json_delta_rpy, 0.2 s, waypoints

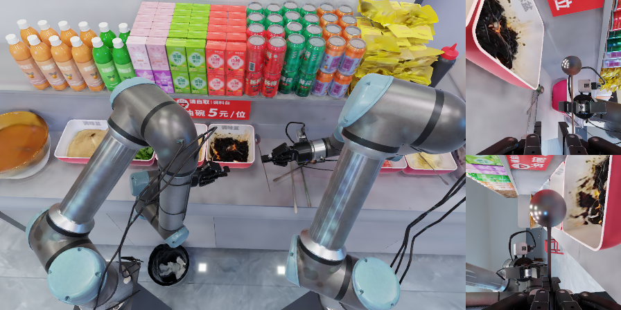R 444 -125 171, -17 98 -14, 3 -14 -99, 5. L 391 20 160, 37 -87 -33, 7 -32 94, 23. Camera -132 1 1052, 56 -1 -83, 2 -100 3

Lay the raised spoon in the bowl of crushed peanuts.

{"right": {"position": {"x": 0.2, "y": -0.3, "z": 0.3}, "rotation": {"roll": 0.0, "pitch": -0.1, "yaw": 0.0}, "grip": 0.00}, "left": {"position": {"x": -9.3, "y": -23.8, "z": 2.1}, "rotation": {"roll": -4.6, "pitch": -1.1, "yaw": 1.0}}}
